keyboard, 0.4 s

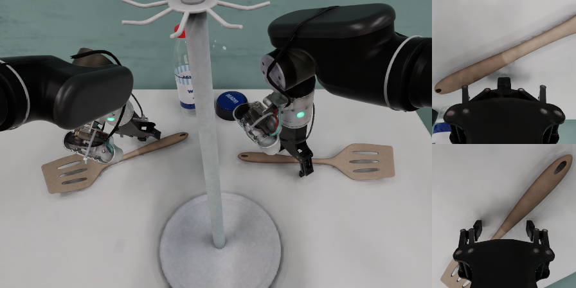R 142 480 402, 14 98 12, -47 -4 88, 70. L -188 478 476, 5 91 42, -99 0 12, 0. Camera 501, -3 73 68, 100 4 0

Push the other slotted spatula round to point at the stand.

R> a9 f1 s3 e1 x1 L> f5
